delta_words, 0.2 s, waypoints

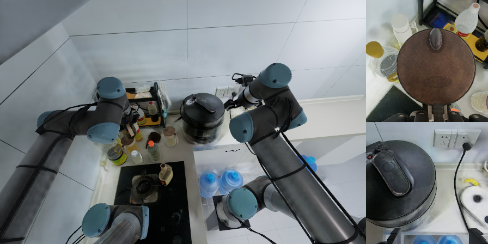R 251 514 510, -4 89 45, 100 0 10, 87. L -282 556 433, -18 95 24, 76 -2 65, 19. Camera 911, -2 77 64, 100 3 0

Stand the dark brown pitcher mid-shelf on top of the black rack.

L left 40 up 51 away 93 cw 6 tipleft 1 close 19
